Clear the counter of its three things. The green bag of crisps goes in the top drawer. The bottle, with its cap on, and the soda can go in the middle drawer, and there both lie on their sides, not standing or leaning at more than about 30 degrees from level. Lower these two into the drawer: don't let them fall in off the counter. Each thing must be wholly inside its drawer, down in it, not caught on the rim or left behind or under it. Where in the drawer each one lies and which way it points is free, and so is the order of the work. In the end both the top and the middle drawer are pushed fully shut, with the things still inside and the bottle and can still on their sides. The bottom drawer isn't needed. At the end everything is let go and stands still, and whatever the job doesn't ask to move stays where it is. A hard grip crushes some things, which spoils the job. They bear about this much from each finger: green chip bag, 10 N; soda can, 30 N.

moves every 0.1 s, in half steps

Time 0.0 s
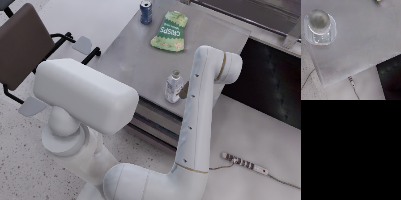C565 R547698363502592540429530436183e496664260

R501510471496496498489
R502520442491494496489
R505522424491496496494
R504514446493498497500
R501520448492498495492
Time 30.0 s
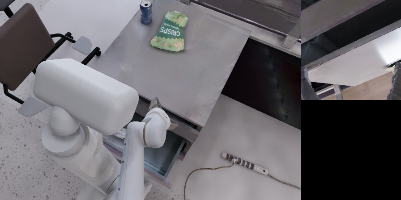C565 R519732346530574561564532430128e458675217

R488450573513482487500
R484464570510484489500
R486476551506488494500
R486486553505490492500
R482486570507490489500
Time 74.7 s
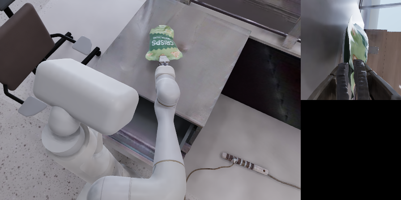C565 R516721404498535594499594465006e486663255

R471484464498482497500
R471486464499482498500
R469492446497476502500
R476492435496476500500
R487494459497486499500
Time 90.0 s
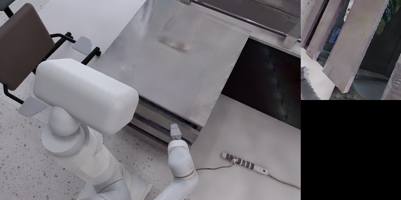C565 R527759323497576566504566425128e456664230

done
